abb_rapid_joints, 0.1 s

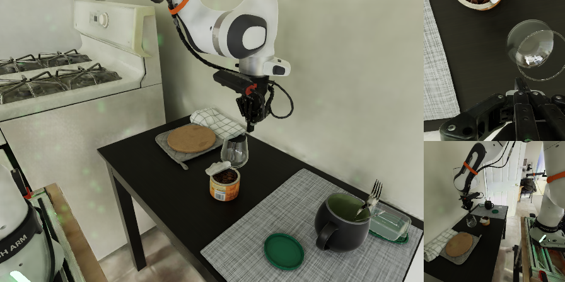R joints -4 21 2 -115 -4 138 9, 611 -22 149, 2 -3 -100, 16 99 -2, 0. Camera 97 -432 507, 56 64 -53, 76 -65 1
MoveAbsJ [-3.7,20.9,1.8,-114.8,-4.2,137.6,9.2], vmax, fine, tool0;
g_MoveTo 0.0;

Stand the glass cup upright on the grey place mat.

MoveAbsJ [-3.8,20.6,1.9,-115.3,-4.0,137.7,9.2], vmax, fine, tool0;
g_MoveTo 4.2;
